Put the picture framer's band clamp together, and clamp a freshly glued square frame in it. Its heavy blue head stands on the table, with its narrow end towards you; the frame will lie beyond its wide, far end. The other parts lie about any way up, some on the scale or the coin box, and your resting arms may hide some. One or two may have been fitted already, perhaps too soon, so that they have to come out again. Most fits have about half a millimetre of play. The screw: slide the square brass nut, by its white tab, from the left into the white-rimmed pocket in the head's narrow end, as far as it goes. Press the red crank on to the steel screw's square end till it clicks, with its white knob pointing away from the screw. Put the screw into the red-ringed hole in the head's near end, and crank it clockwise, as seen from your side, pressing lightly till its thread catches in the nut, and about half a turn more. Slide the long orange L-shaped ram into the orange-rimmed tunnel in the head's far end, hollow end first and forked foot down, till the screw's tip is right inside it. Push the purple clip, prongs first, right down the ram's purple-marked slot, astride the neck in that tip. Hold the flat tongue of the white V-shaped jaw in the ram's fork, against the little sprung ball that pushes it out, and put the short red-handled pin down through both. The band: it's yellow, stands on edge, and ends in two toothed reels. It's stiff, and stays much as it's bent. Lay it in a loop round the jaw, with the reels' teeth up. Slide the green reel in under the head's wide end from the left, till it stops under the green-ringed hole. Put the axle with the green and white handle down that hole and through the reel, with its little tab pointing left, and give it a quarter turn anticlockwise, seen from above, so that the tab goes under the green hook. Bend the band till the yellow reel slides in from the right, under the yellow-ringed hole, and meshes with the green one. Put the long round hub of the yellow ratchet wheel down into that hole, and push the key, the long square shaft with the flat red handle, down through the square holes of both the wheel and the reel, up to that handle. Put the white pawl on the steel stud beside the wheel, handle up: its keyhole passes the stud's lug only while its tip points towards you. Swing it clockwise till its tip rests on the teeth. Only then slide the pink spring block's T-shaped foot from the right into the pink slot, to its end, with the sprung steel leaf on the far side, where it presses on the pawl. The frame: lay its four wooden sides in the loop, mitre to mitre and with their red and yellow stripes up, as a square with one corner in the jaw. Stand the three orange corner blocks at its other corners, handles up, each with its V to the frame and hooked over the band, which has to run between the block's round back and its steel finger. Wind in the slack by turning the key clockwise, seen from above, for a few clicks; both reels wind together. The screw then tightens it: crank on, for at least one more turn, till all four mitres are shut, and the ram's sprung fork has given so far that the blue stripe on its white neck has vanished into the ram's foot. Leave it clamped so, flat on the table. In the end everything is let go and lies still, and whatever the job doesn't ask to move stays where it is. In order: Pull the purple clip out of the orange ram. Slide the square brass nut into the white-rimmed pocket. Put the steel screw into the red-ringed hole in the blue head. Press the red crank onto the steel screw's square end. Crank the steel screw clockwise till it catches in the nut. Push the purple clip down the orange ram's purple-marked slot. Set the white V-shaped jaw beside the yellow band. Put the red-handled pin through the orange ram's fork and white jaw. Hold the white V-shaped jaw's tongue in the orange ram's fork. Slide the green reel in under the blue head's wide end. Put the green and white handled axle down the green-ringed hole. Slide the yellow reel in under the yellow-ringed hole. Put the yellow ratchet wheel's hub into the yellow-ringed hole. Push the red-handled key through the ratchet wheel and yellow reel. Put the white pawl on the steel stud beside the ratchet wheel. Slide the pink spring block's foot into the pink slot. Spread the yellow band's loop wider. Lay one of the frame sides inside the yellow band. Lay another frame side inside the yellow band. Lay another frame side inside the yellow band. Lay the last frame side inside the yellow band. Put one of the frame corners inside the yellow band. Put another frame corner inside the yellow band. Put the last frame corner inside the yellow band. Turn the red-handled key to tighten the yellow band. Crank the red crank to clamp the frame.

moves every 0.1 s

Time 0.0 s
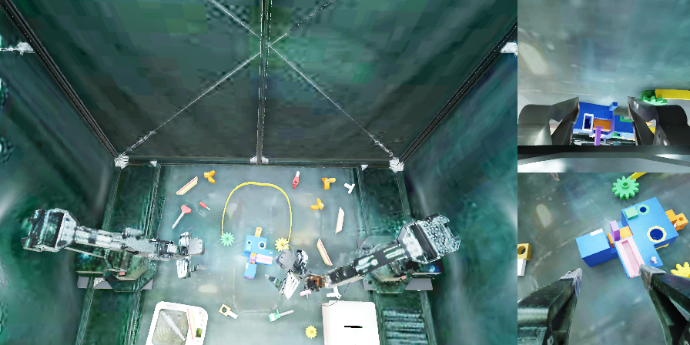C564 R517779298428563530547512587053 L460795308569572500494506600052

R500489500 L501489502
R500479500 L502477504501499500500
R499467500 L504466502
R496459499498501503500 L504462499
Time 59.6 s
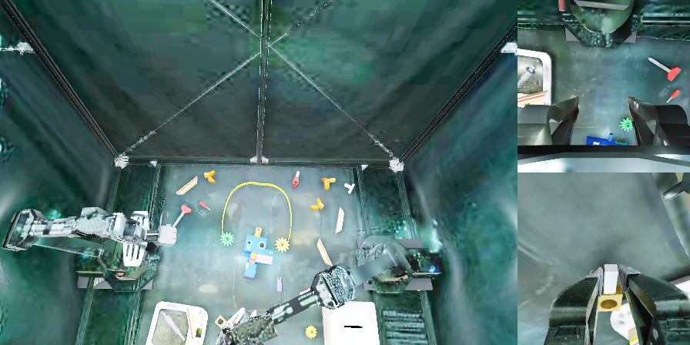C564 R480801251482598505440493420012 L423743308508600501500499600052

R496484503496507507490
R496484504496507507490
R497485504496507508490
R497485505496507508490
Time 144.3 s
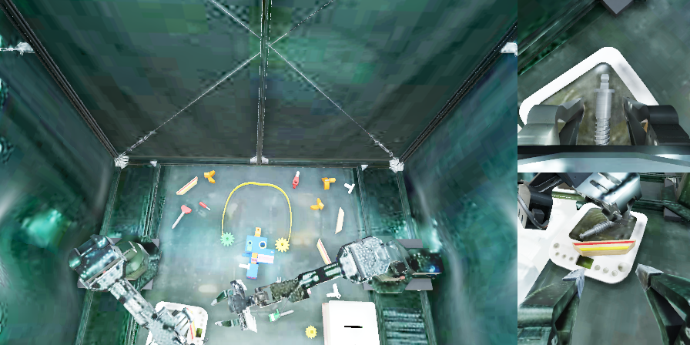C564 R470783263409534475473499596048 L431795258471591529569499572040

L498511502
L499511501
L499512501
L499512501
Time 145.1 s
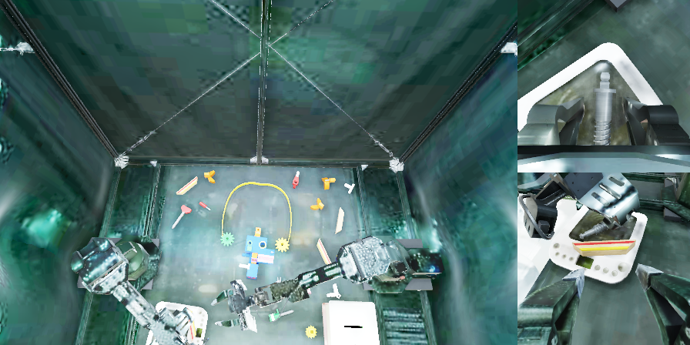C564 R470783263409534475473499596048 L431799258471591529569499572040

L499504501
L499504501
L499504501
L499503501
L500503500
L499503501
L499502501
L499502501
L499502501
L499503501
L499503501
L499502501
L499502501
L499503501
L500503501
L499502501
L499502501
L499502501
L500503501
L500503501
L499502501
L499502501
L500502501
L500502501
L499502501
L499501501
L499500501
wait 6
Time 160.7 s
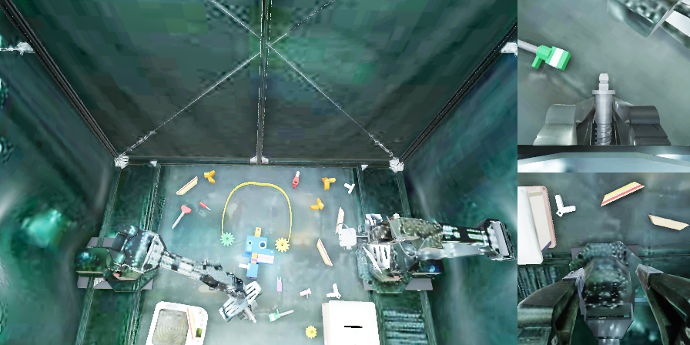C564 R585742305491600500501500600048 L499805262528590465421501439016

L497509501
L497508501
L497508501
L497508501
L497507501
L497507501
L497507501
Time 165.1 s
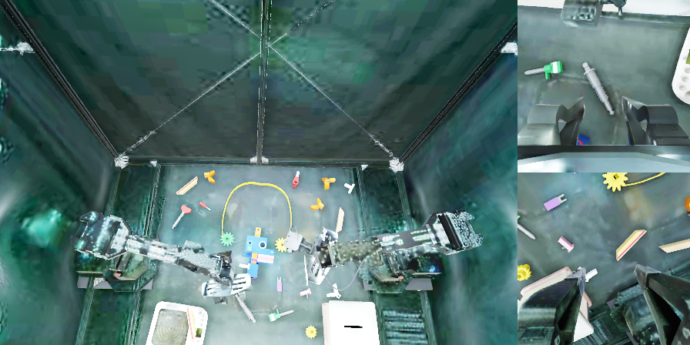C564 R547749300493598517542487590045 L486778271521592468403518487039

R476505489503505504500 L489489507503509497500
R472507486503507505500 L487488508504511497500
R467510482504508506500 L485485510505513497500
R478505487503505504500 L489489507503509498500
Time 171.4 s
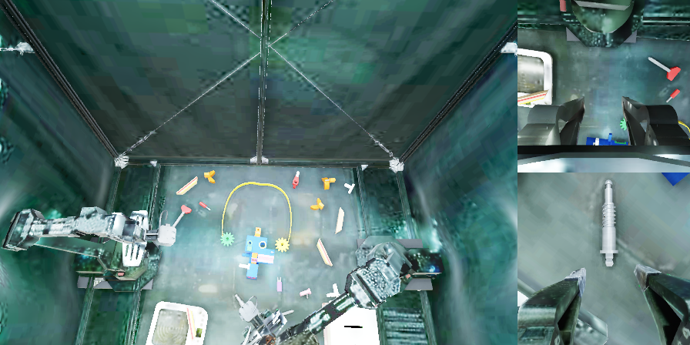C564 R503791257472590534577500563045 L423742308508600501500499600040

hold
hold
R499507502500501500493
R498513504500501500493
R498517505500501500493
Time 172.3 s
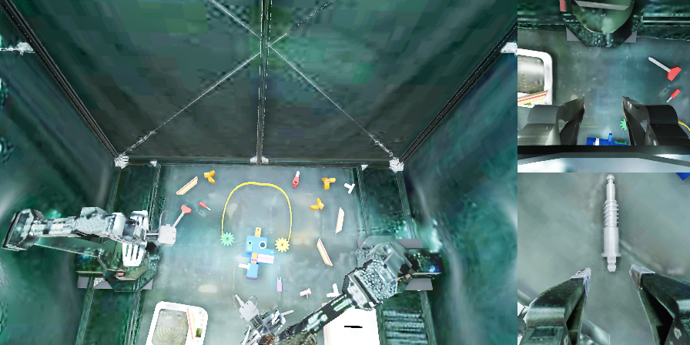C564 R502797257471590533578502563036 L423742308508600501500499600040

R498520509
R498520509
R499522509501502498500
R499518509501502498500
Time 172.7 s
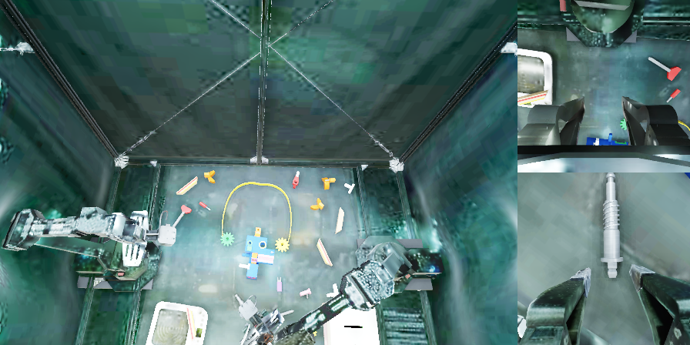C564 R502800258472590533578502562036 L423742308508600501500499600040

R499517508
R499517508
R500519507
R500520507
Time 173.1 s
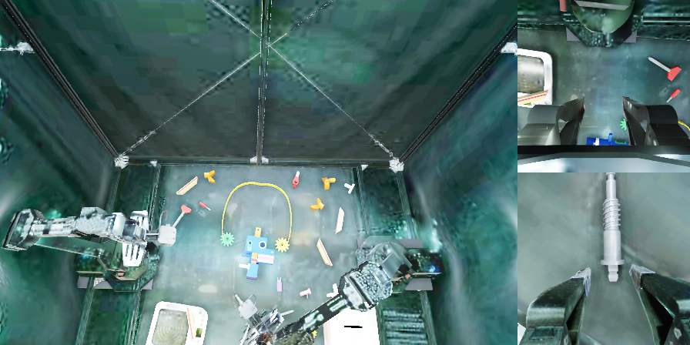C564 R501803258472590533578502562036 L423742308508600501500499600040

R501517507
R501514507
R500512507
R500511507
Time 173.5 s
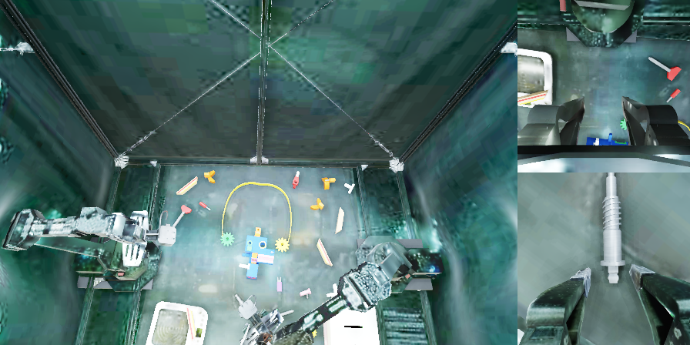C564 R501804258472590533578502562036 L423742308508600501500499600040

R500511507
R500511507
R500511507
R500510506
R500510506
R500507505
R500506504
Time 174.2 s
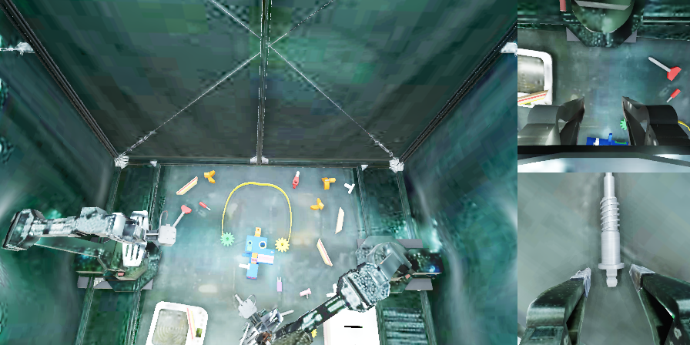C564 R502805259473590534579501562036 L423742308508600501500499600040

R500506504
R500506504
R500506504
R500504503
R499502502
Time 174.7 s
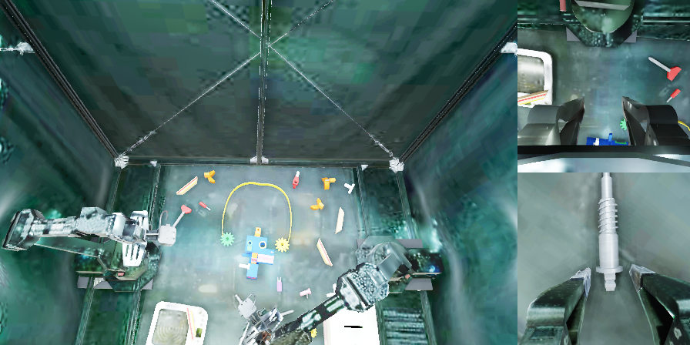C564 R502806260473590534579500561036 L423742308508600501500499600040

hold
hold
hold
R500500500500500500464
R500500500500500500464
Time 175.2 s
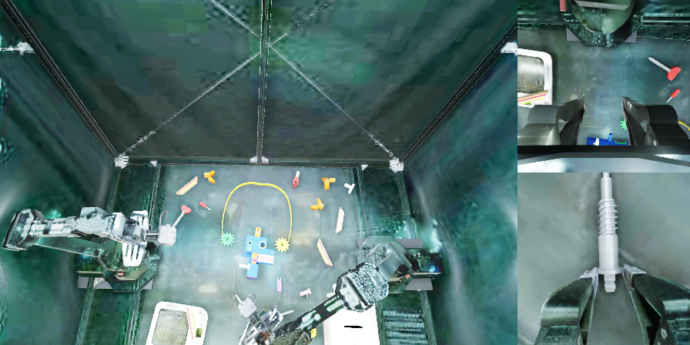C564 R502806260473590534579500561015 L423742308508600501500499600040

R500501500500500500479
R500500500500500500492
R500500500500500500492
R500500500500500500492
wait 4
R500488500
R500476500
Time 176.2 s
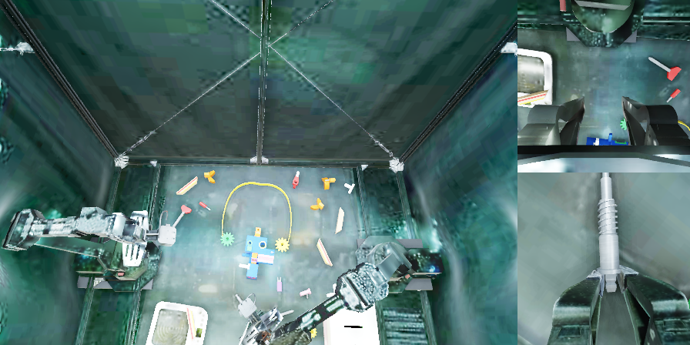C564 R502806260475590535579499561009 L423742308508600501500499600040

R496471500500505501492
R490467498500510503492
R486469498499516505492
R485476499500520505492
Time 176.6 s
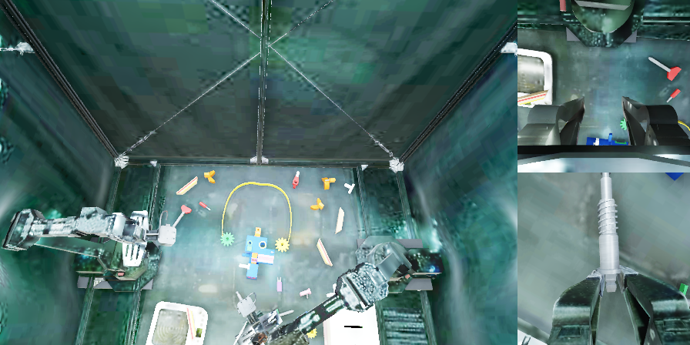C564 R500799260478590539587500549009 L423742308508600501500499600040

R487485500500521504492
R489488500501521503492
R491490500501519503492
R492490500501517503492
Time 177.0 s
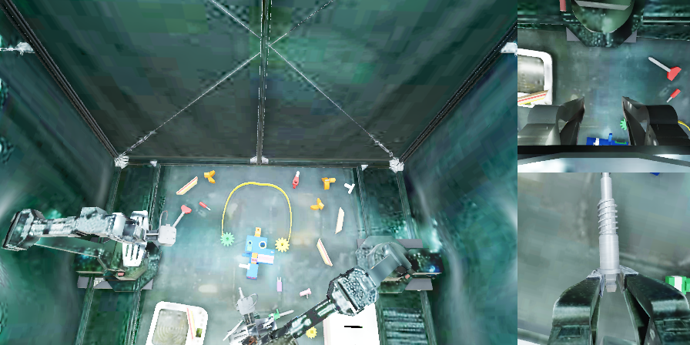C564 R497796261486588545597502526009 L423742308508600501500499600040

R494491500500515503492
R495491500500514503492
R496492501501514503492
R496492500501514503492
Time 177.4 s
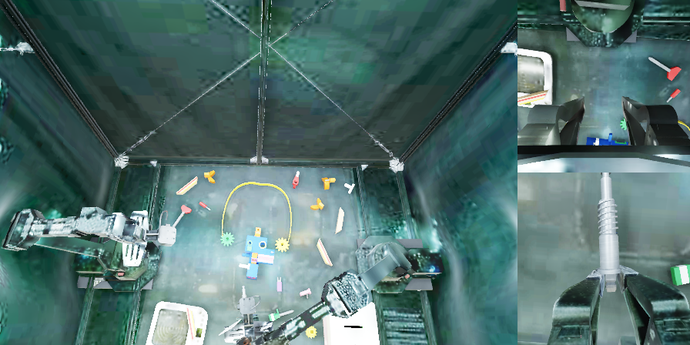C564 R496796261492588547599504510009 L423742308508600501500499600040

R498493501501514503492
R498495502501515503492
R499498505501513502492
R500502506500510502492
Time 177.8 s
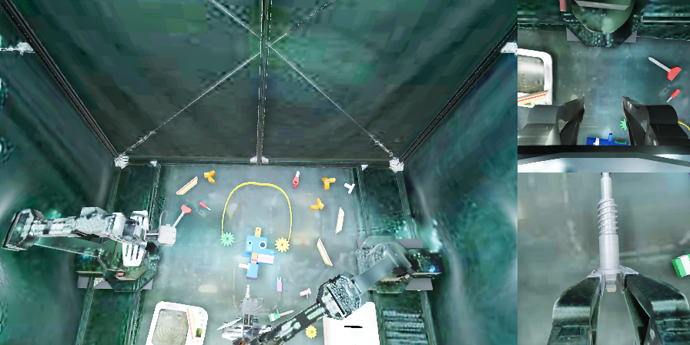C564 R496796262498587550600506493009 L423742308508600501500499600040

R500502507500507502492
R500501506500505501492
R501502505
R501504505
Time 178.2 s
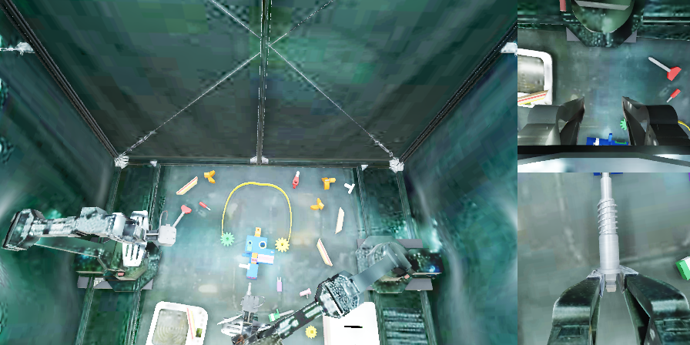C564 R496798264501587550599508486009 L423742308508600501500499600040

R501504505
R502504505
R501500503
R500496501
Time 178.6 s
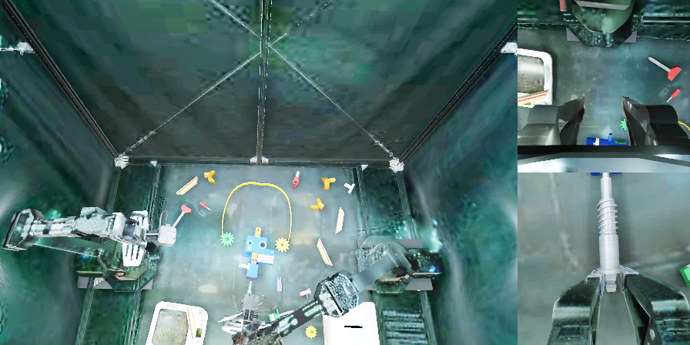C564 R496801265501587550599507485009 L423742308508600501500499600040

R500493500
R500493500
R500493500
R499492500
R500492500
R500492500
R499492500
R499493500
R499492500
R499492500
R499492500
R499488500
R498483500
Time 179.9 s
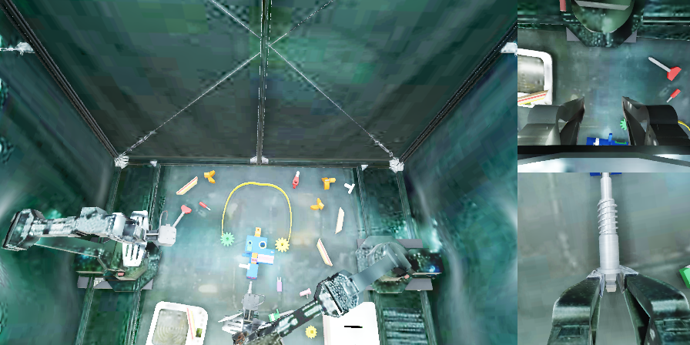C564 R497801265502587550599506485009 L423742308508600501500499600040

R498484500
R497485499
R497487499
R497488498
R497490498
R498494498
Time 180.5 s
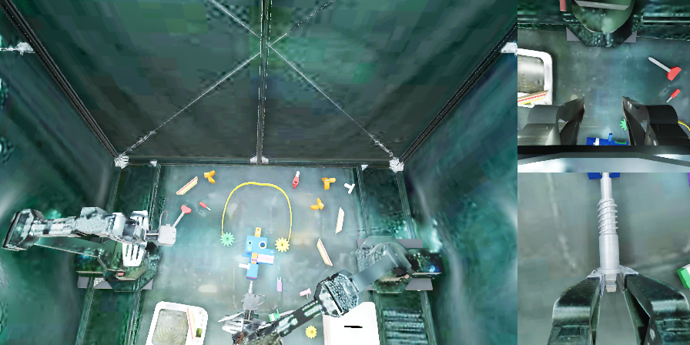C564 R497801266503586550599506485009 L423742308508600501500499600040

R498496498
R499496499
R499495499
R499493499
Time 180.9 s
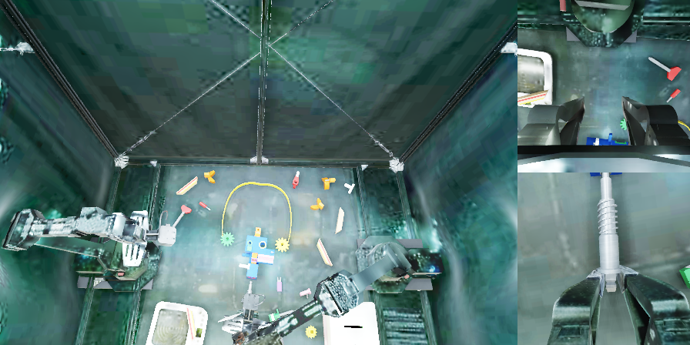C564 R496801265502587550599507485009 L423742308508600501500499600040

R499493499
R499493499
R499493499
R499493499
R499493499
R499493499
R499493499
R499495500
R500497500
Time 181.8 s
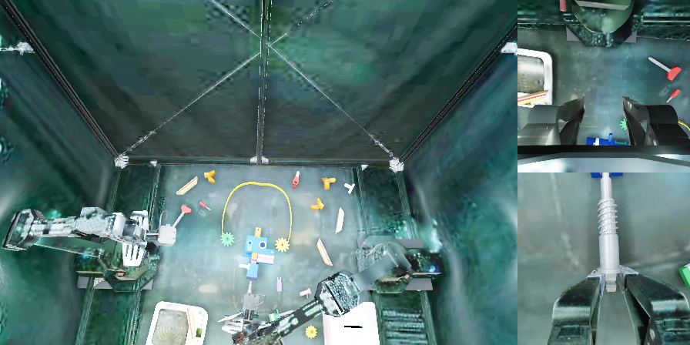C564 R496800265501587550599507485009 L423742308508600501500499600040

hold
hold
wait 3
R501499503
R502499506
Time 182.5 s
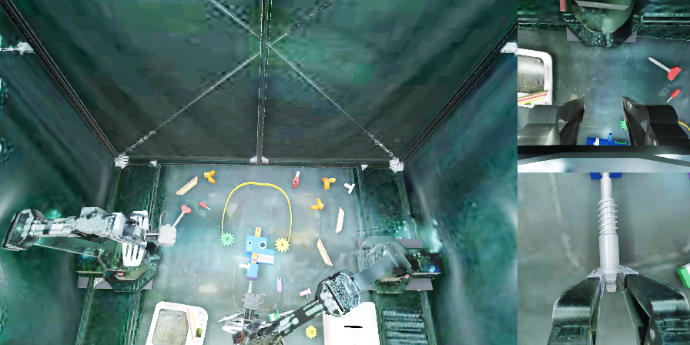C564 R497799266501587550599507485009 L423742308508600501500499600040

R500498505
R499500503
R499500502
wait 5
R499502503
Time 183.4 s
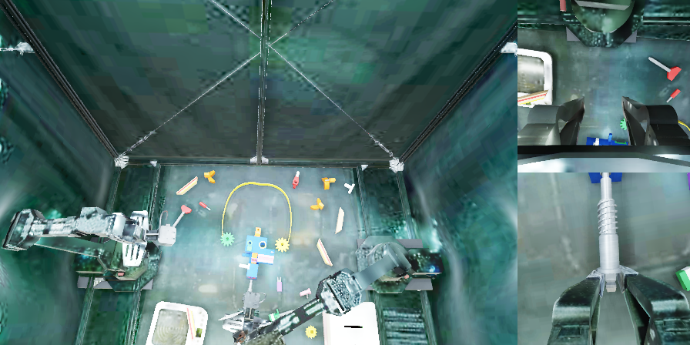C564 R497799266501587550599507485009 L423742308508600501500499600040

R499503505
R500503505
R499501503
hold
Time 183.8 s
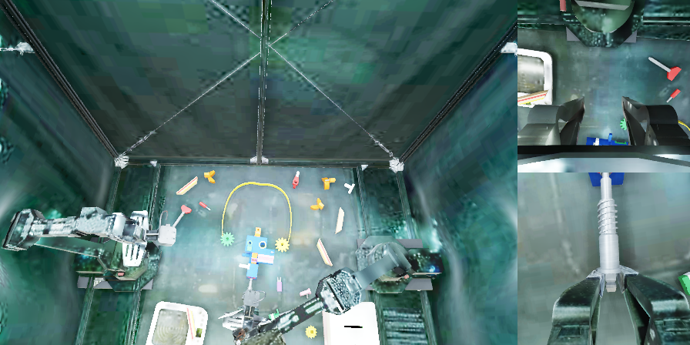C564 R497800268501587550599507485009 L423742308508600501500499600040

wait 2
R501500503
R501500506
R502499508
R501499509
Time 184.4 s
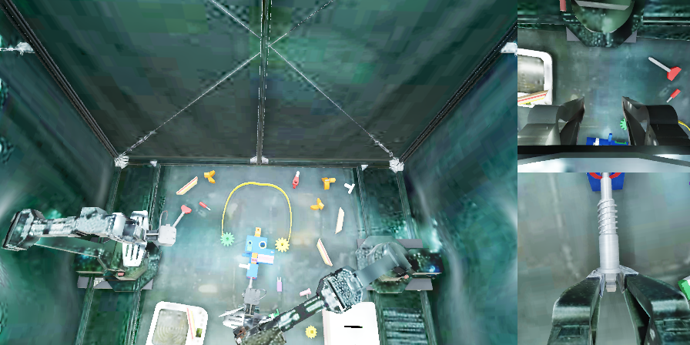C564 R497800269501587550599508485009 L423742308508600501500499600040

R501500509
R502501508
R501500505
R501500506
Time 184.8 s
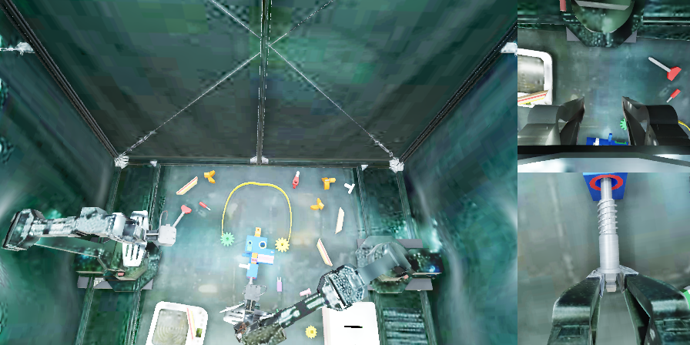C564 R497800272501587550599508485009 L423742308508600501500499600040

R501500507
R501501505
R501501506
R502500507
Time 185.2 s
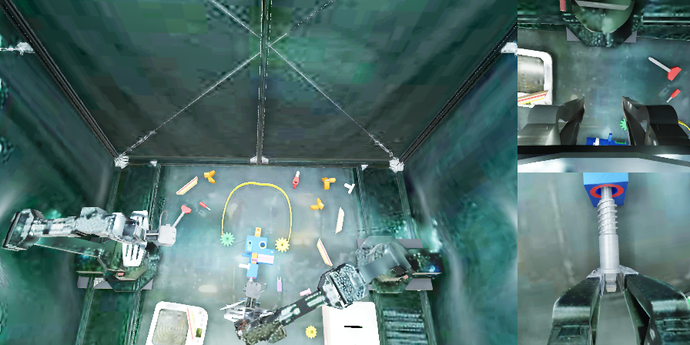C564 R497799274501587550599508485009 L423742308508600501500499600040

R501500505
R501501503
hold
hold
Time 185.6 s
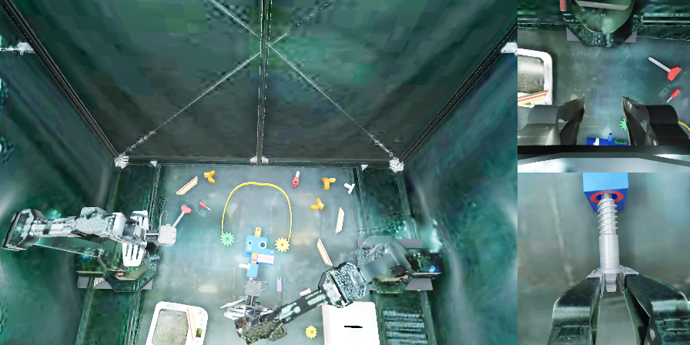C564 R498800275501587550599508485009 L423742308508600501500499600040

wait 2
R501500503
R501500506
R501500509
R501501508
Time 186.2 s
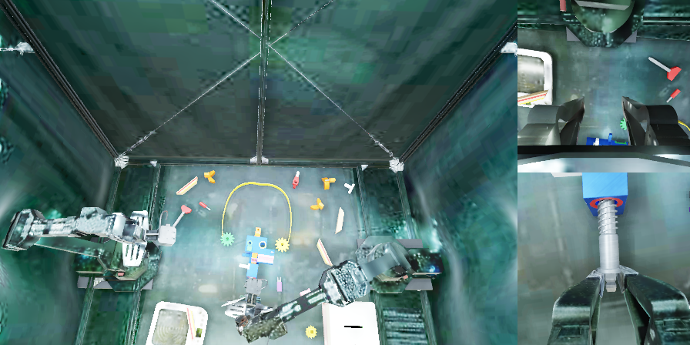C564 R498799276500587550599508485009 L423742308508600501500499600040

R500501505
R500501503
hold
hold
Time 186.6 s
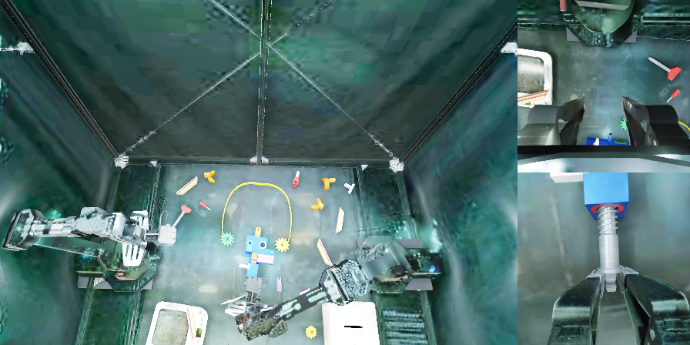C564 R498799277501587550599508485009 L423742308508600501500499600040

hold
R501501504
R502501507
R501501507499501500492
R501501508
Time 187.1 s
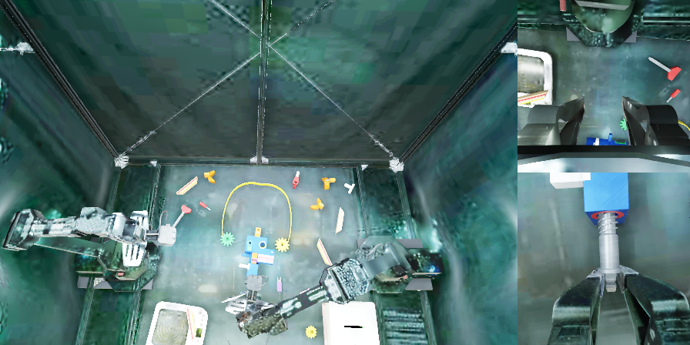C564 R498799279500587550599508485009 L423742308508600501500499600040

R501501508
R502501507
R501501504
R501501501
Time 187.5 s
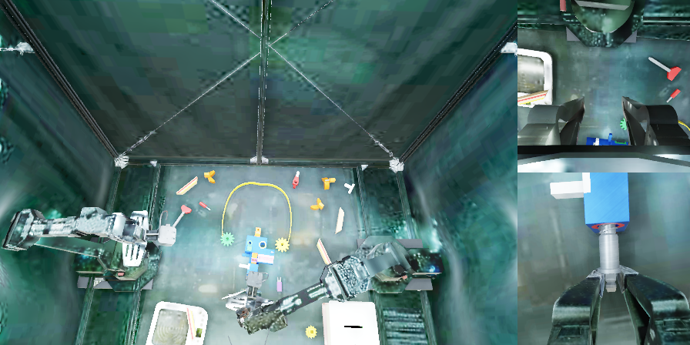C564 R499799281501587549598508485009 L423742308508600501500499600040

hold
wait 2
R501501503
R502501506
R502501508
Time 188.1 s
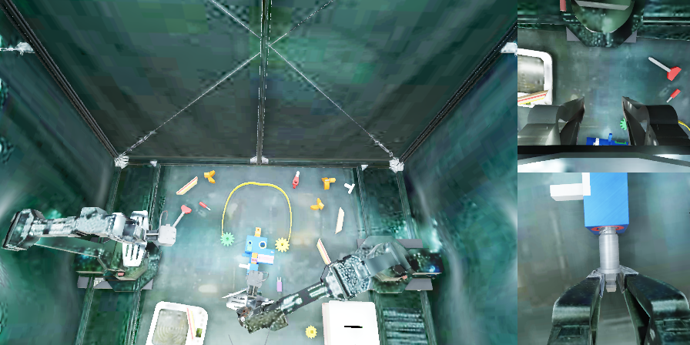C564 R499799282500587549599508485009 L423742308508600501500499600040

R501501509
R502501509
R502501508
R502502505
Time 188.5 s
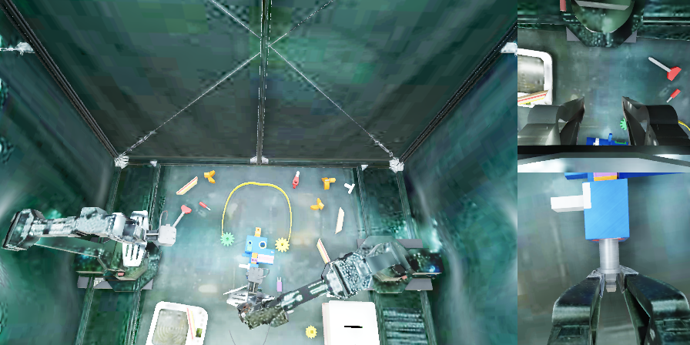C564 R499799284500587549599508485009 L423742308508600501500499600040

R501501503
R501501504
R501501504
R500501503
R501501504
R501501504
R501501504
R501501504
R501501504
R501501504
R501501504
R500501503
R500501502
R501501501
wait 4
R500501500501500500522
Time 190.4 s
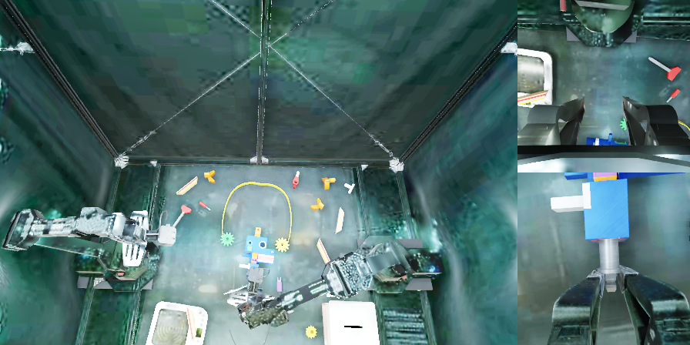C564 R500799285500587549599508485011 L423742308508600501500499600040

R500501500501500500522
R499502500500500500516
R498502498
R498502495
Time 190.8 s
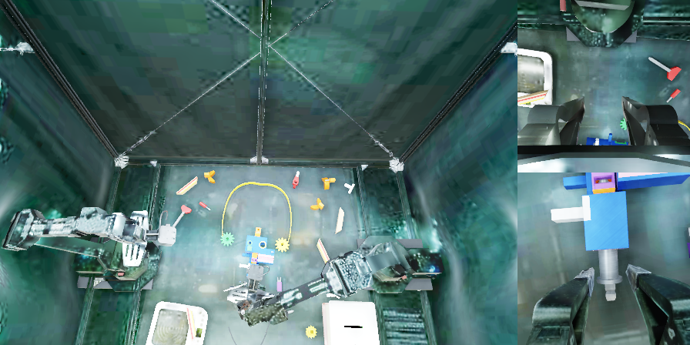C564 R500799287502587550598507483029 L423742308508600501500499600040

R498502492
R498502491
R499502490
R499502490
R499502491
R499502491
R499502491
R499502491
R499502491
R499502491
R499502491
R499502491
R499502491
R499502491
R499502491
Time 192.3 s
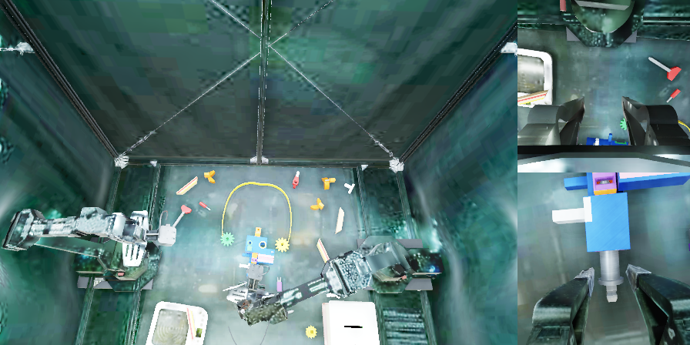C564 R500799287502587550598508483029 L423742308508600501500499600040

R500502492
R500501493
R500501494
R500501495
R500501495
R500490493
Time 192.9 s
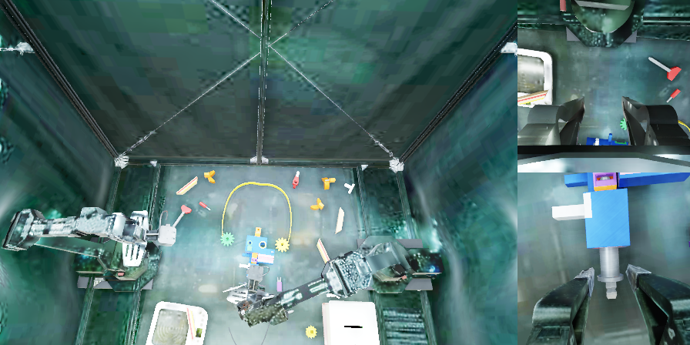C564 R500799286501587549598508484029 L423742308508600501500499600040

R500478491
R498470497501500501500
R496465505
R495470520502501503508
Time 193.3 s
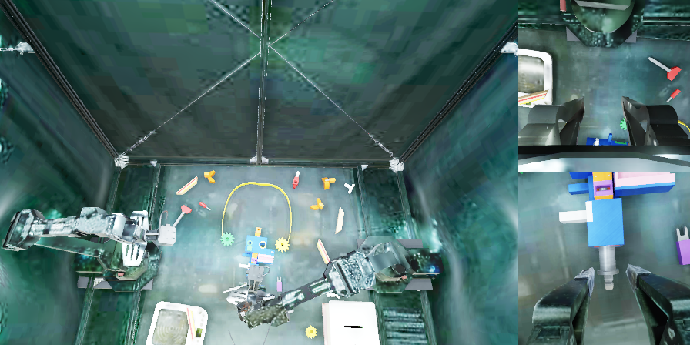C564 R500792286502586551598507484031 L423742308508600501500499600040

R495475533504502503508
R495481541505503502505
R498487546505504501500
R501489546505504501500
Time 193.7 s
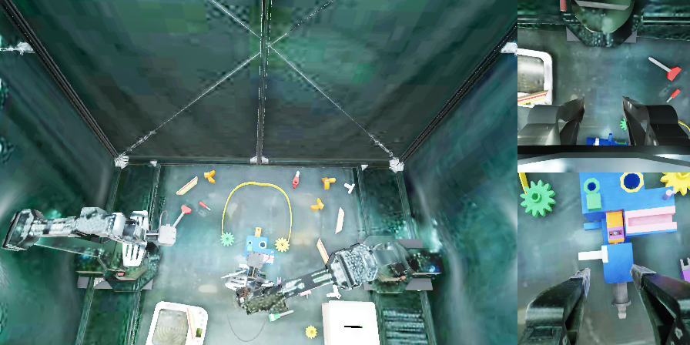C564 R499786298502583555598510481037 L423742308508600501500499600040

R502489546505503501500
R503491545505502501505
R504492546505502500505
R505493546505503500500
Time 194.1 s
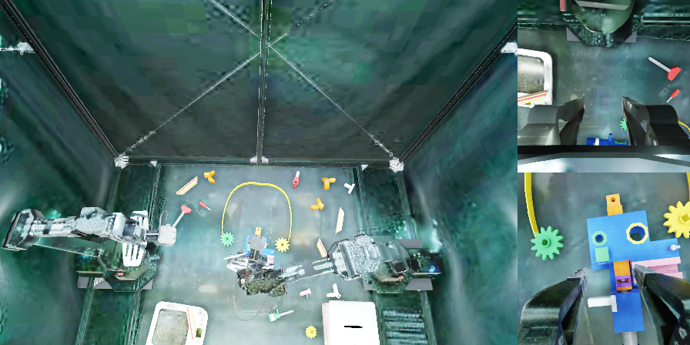C564 R500784313504580560597511479041 L423742308508600501500499600040

R507494546505503500500
R509495546505502500500
R510495545505502500500
R512496545505502499505
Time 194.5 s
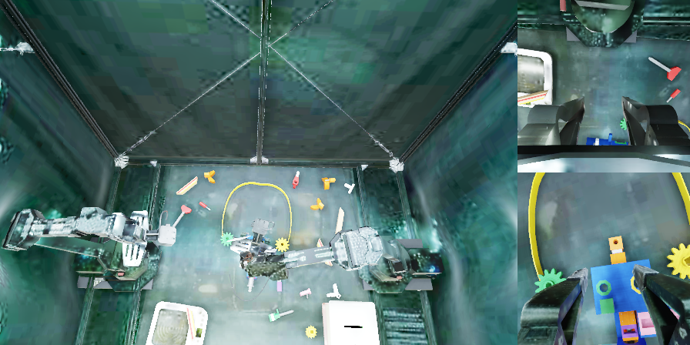C564 R503783328506577564596512476042 L423742308508600501500499600040

R513497544505502499505
R514498544505502498500
R515498543505502498500
R518499543505502498500
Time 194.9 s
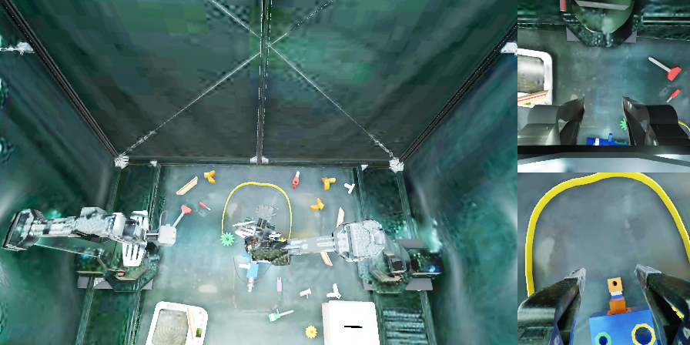C564 R508783342509573568596512475046 L423742308508600501500499600040

R519500543505502498500
R520501541505501498505
R521501540505501498505
R523502540504501497500
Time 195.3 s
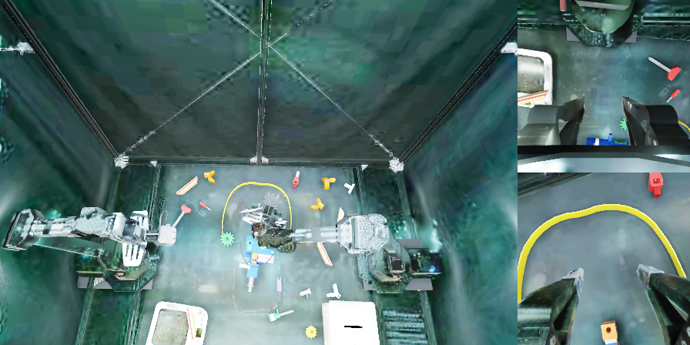C564 R515784355512569572596511474050 L423742308508600501500499600040

R525503539504501497500
R526504538504501497500
R527504537503501497500
R529505535503501496500
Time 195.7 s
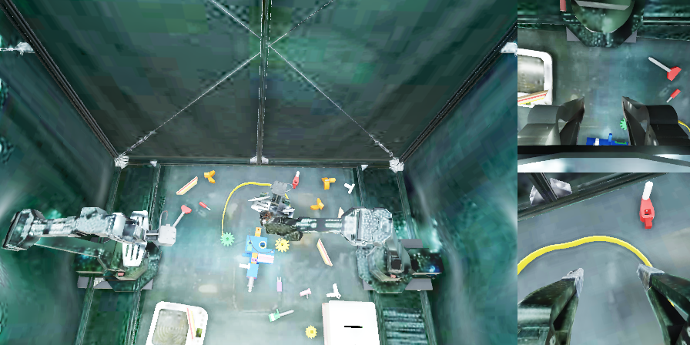C564 R522785366515566574596508473050 L423742308508600501500499600040

R530506534503501496500
R531508533503501496500
R532509531502501496500
R531509528501501497500
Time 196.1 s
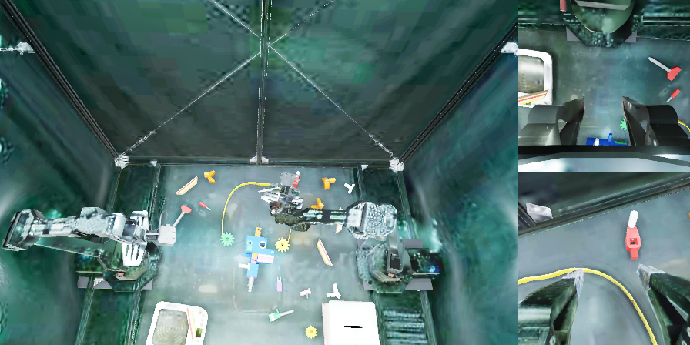C564 R534788378519563576596504473050 L423742308508600501500499600040

R528509523501501497500
R523508518
R515505511
R513504509500500499500
